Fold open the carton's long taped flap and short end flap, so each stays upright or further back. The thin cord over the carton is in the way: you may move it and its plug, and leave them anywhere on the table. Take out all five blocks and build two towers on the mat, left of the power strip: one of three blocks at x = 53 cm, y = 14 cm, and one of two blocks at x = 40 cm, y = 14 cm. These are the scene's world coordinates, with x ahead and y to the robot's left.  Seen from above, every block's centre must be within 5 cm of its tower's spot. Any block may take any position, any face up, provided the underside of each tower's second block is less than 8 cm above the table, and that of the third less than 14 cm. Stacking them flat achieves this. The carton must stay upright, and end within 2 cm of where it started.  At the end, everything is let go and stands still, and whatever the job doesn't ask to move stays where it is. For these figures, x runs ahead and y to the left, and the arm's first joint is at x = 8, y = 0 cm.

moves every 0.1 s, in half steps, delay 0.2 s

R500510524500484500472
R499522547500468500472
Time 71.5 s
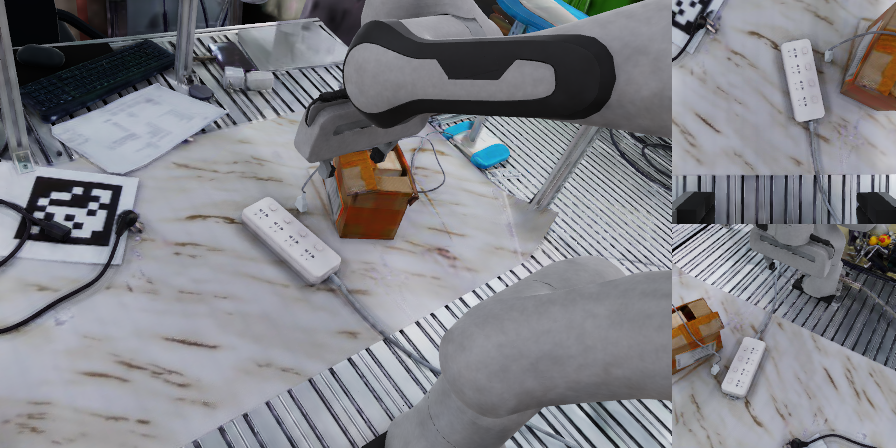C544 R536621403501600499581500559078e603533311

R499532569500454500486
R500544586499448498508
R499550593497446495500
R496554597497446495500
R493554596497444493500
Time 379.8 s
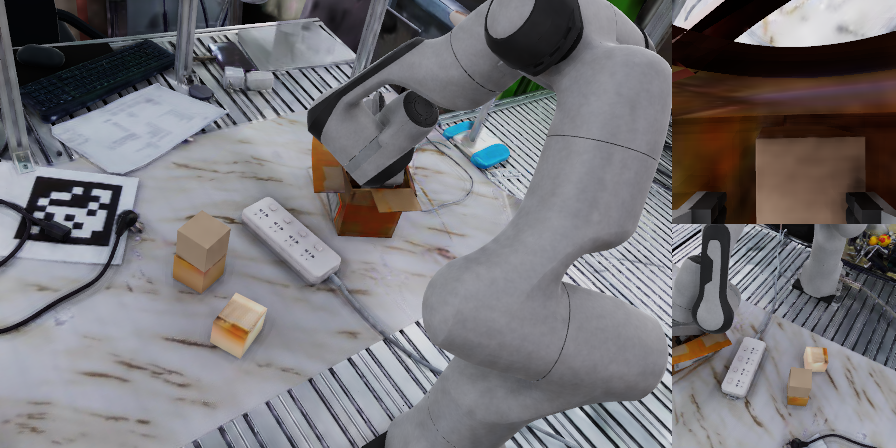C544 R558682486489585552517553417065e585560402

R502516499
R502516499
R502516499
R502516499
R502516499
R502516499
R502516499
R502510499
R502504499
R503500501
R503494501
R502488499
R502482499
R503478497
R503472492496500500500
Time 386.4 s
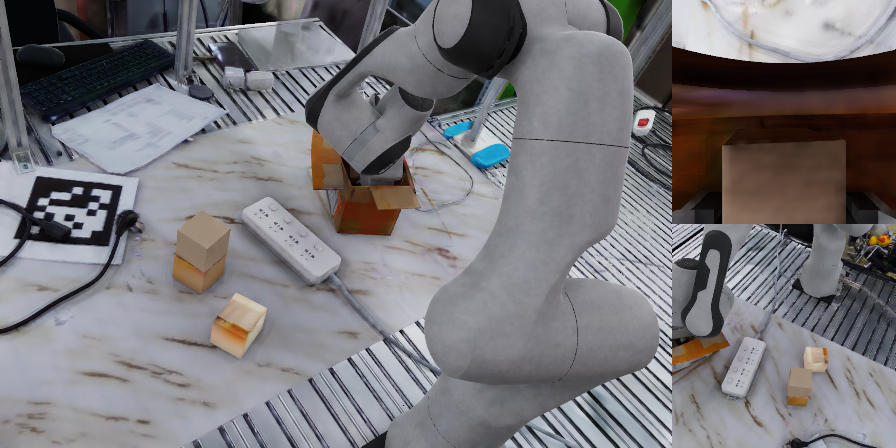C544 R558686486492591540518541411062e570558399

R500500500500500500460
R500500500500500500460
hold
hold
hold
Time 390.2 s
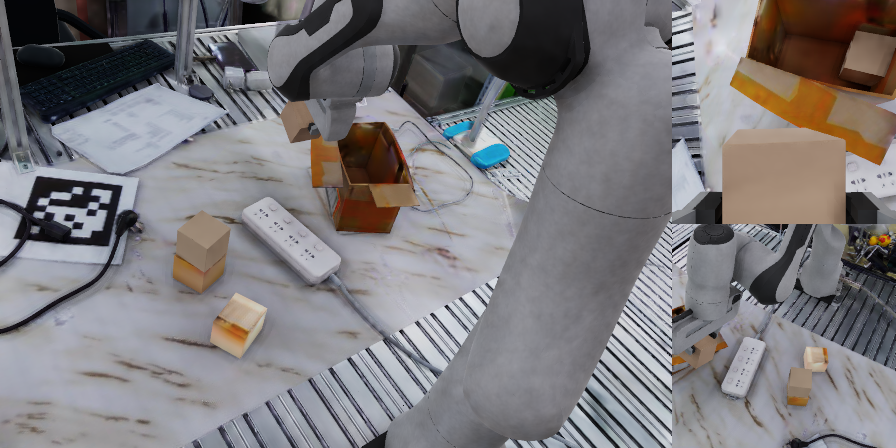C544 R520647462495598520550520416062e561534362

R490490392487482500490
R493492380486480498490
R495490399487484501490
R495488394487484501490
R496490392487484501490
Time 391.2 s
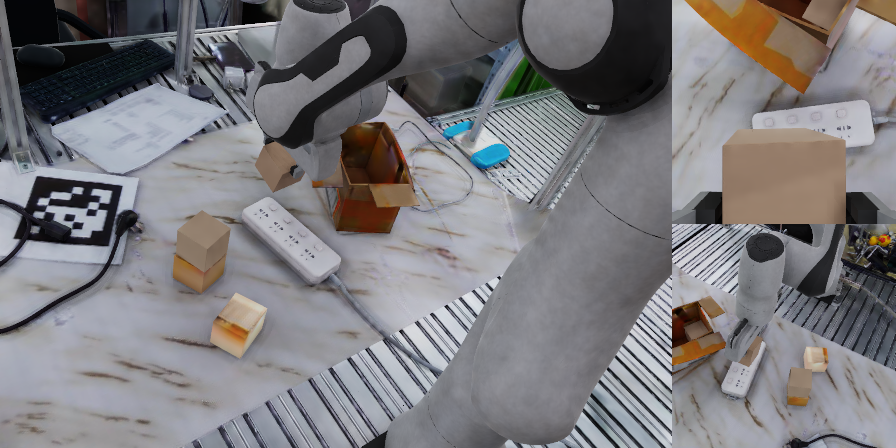C544 R514651434501600509567506426062e568530354

R499490402488486499490
R497490398488484499490
R498490395488484499490
R497494384486480498490
R501490402488484499490
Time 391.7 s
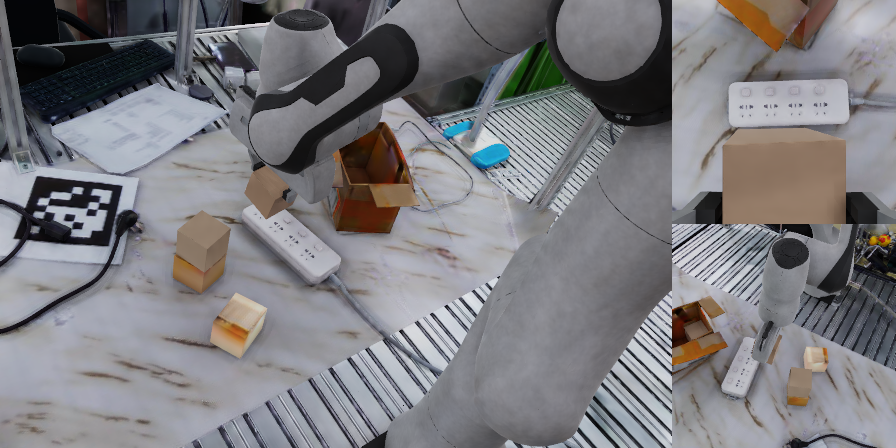C544 R512653421505600505573500431061e571529351

R502490400488484499490
R501490398488484499490
R500492385488482497490
R502490404490486498490
R502492400488484497490
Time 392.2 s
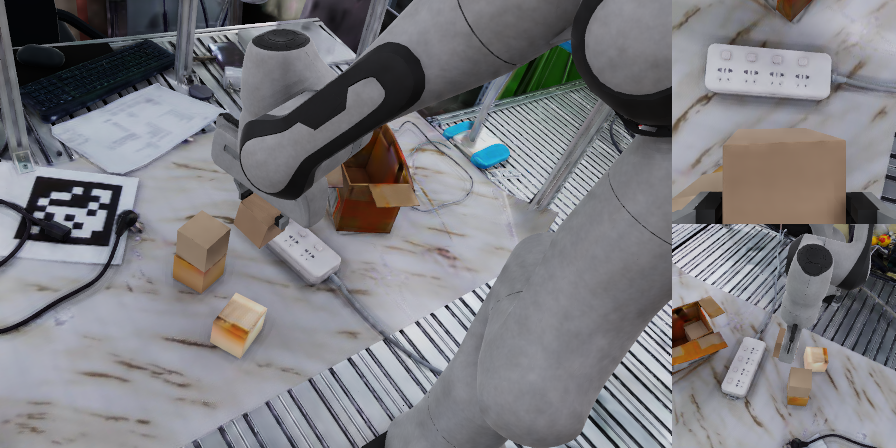C544 R509656405509600500579493440061e573528348

R502494400488482497490
R503498391487480495490
R500512394487480495490
R500522405487482495490
R503526421485486496490
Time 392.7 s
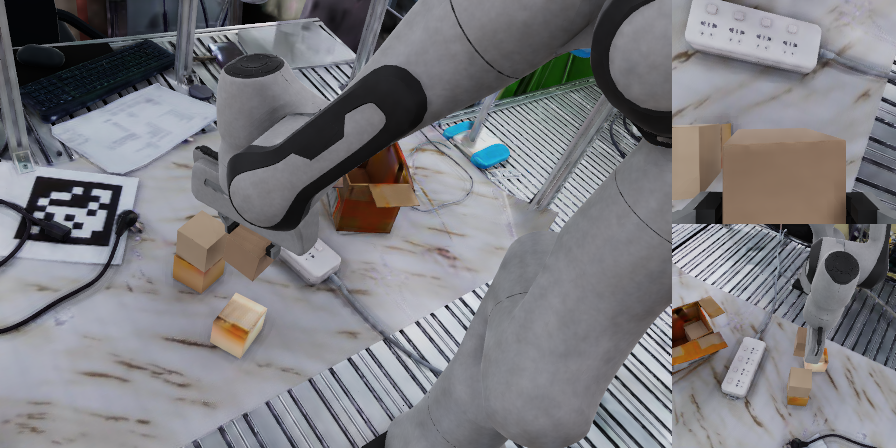C544 R507658392514599497584487448061e573528346

R504524443486492498490
R505528463488494499490
R502532475488494499490
R500532480489494501490
R497530484490492502490
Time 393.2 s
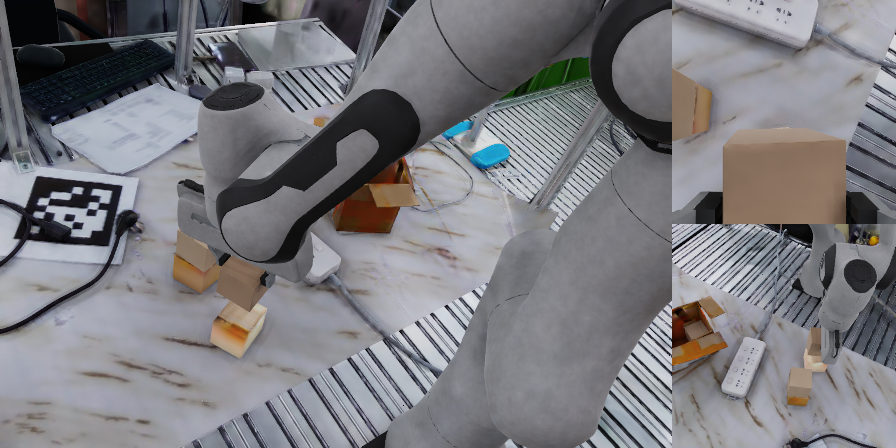C544 R507663382519598495587481455061e570528346

R495528485492492502490
R493524485492492502490
R493522485492494502490
R491520486490494502490
R490514487491494504490
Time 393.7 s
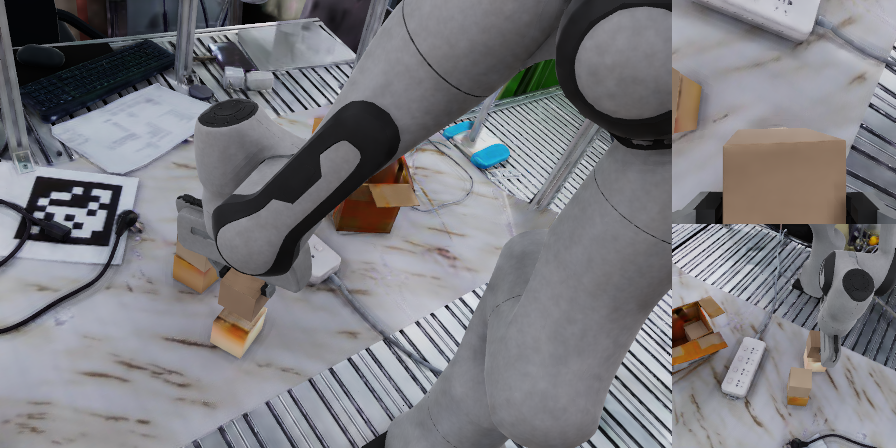C544 R508668381521598495588479457061e565529347

R491508489491496504490
R491504489494496505490
R491502489494496505490
R491500489494496505490
R492500488493496503490
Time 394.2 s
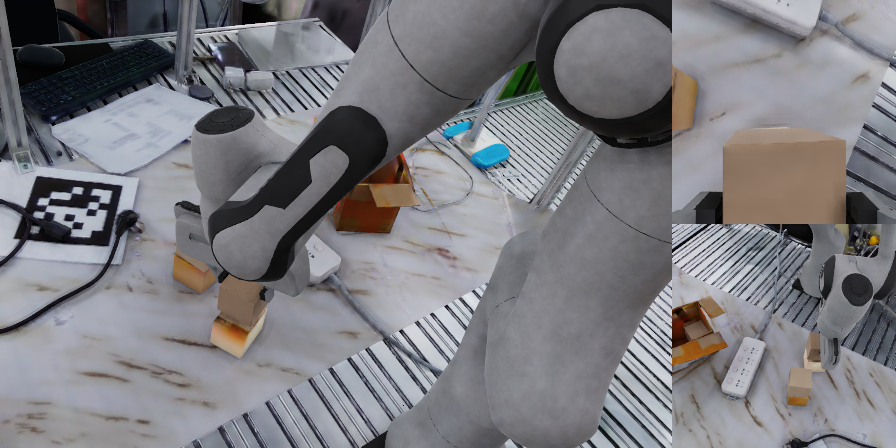C544 R508670381521598494588478458061e563530347

R493500490493498503490
R497500493
hold
hold
hold
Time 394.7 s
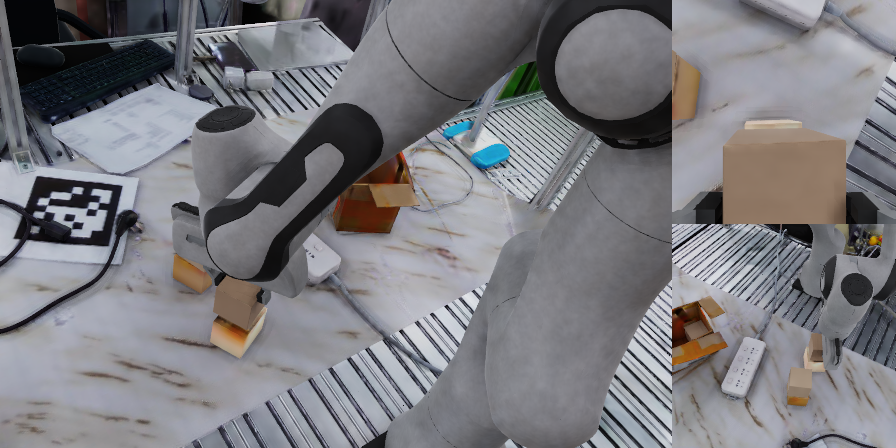C544 R507670380520598492589479459061e563530347

hold
R501504502
R501510502
R501514502
R501518502
R499518503
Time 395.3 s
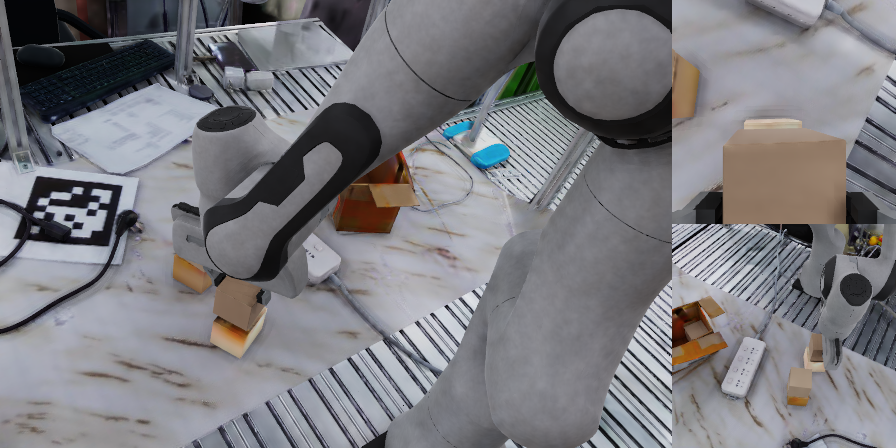C544 R507670380520598491589479460061e562530347

R498520501
R498518501
R498518501
R499512503
R499508503
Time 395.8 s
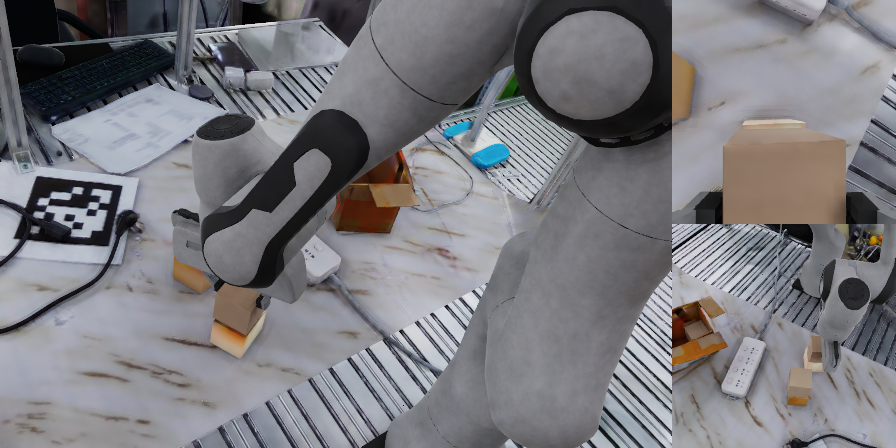C544 R507673380520598491589478459061e559531348

R499506503
R499506503
R499506503
R499506503
R499506503
R501506502
R501506502
R501506502
R501506502
R501506502
R501506502
R501506502502500499515
R501506502502500499515
R501506502502500499515
R503504501
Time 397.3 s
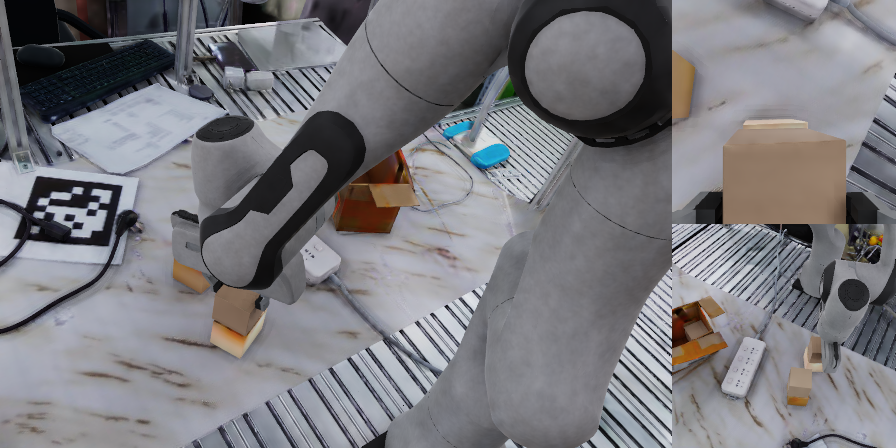C544 R507674380519598491589479459073e558531348

hold
R499492498
R499488498
R501490497
R503490497
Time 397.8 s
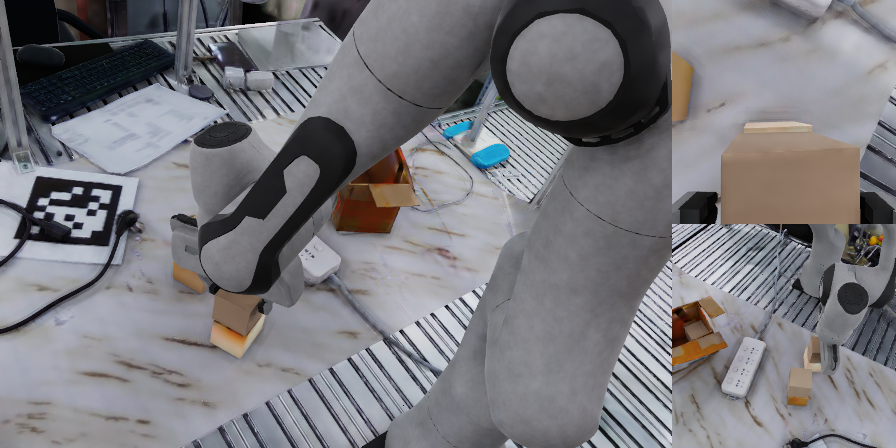C544 R507676380520598492589479460075e556532348

R503490497
R503490497
R503490497
R503490497
R503492497
R504494498
R504496498
R505500497
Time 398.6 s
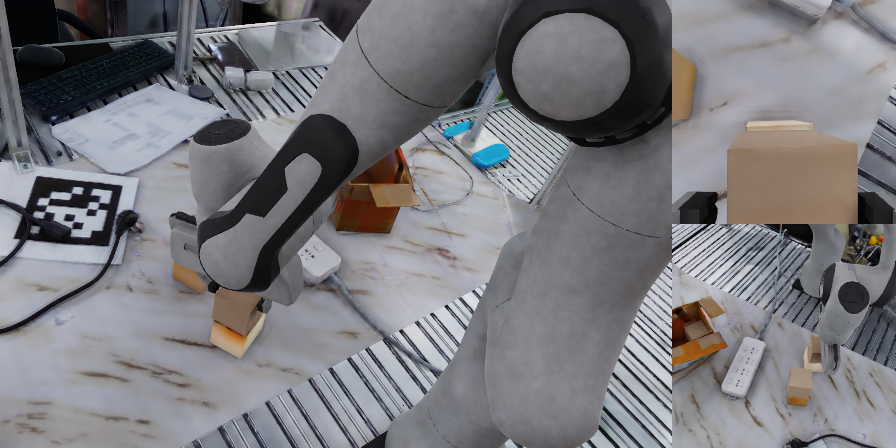C544 R506675380520598492589479459075e557532348

R506502499
R506502499
R506502499
R504502500
hold
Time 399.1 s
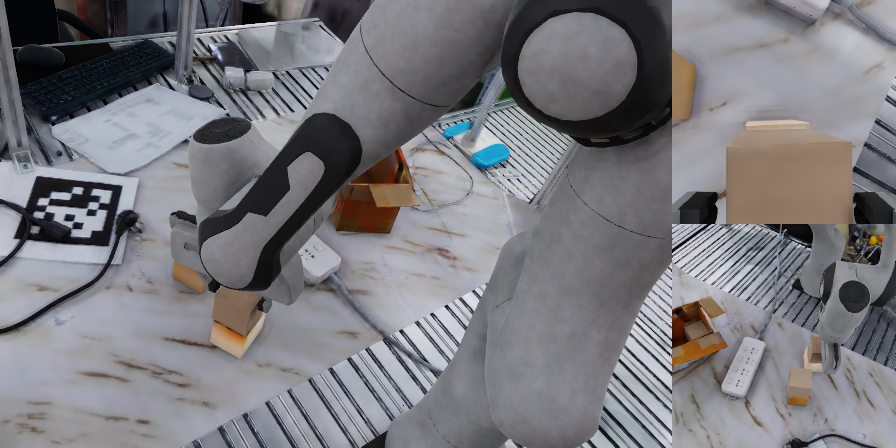C544 R507674380520598492589478459075e558531348

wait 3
R495484504
R493468503
R496446511500494504500
R502428514500488504500
R517420527500474509500
